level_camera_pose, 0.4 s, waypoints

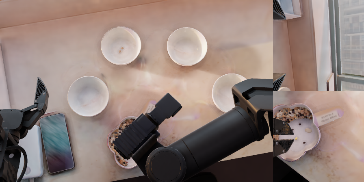R 6 939 56, 0 100 -1, 70 -1 -71, 11. L -286 786 219, -3 31 95, 100 1 3, 108. Camera 998, 0 98 22, 100 0 0
R502735264500600499570499429011 L429697305497531595600501503108

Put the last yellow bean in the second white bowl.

R502745265500600500570500429011 L429697305497531595600502503108
